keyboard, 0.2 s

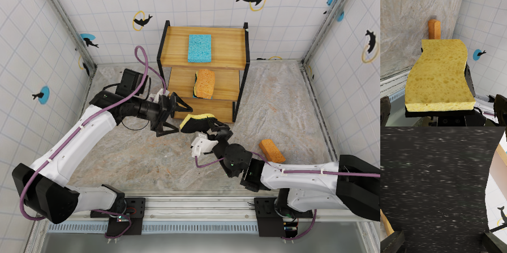R 27 619 359, -45 4 89, 47 -84 28, 56. L -47 574 350, 86 51 0, 49 -83 25, 96. Camera 845, -3 87 49, 100 4 0

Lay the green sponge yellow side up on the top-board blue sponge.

R> x40 L> d6 f5 s1
